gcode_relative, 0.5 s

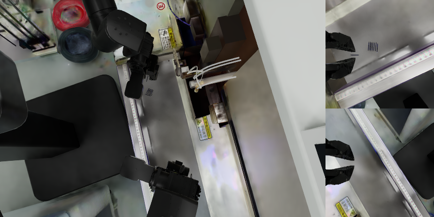R 281 -324 128, 1 0 -100, 63 78 0, 14. L 317 27 14, 1 0 -100, -83 55 -1, 16. Camera 280 -243 887, 6 15 -99, 94 -34 0

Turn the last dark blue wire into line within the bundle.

T1 G91 G1 X0.0 Y0.0 Z0.0 A0.0 B0.0 C0.0 S14.8
T2 G91 G1 X0.0 Y-0.3 Z0.2 A0.0 B0.0 C0.0 S12.5
